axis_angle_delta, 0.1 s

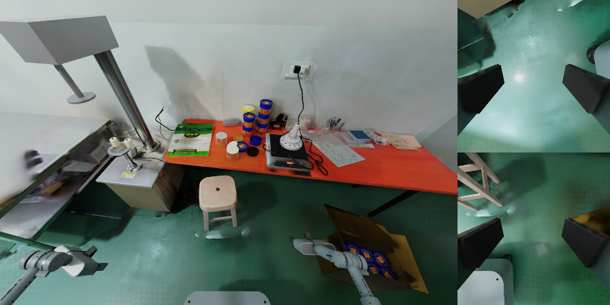R 486 -412 -144, 42 1 -91, -3 -100 -2, 88. L 377 627 -77, 12 4 -99, -43 -90 -9, 88. Base. Head 0 46. Camera 259 -3 799, 70 0 -72, 0 -100 0

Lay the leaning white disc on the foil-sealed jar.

right position: 0.0 0.0 0.0; rotation: 0.09 0.99 0.12 0.1; gripper: 8.7
left position: 0.5 3.9 5.3; rotation: 0.02 0.29 -0.96 10.1
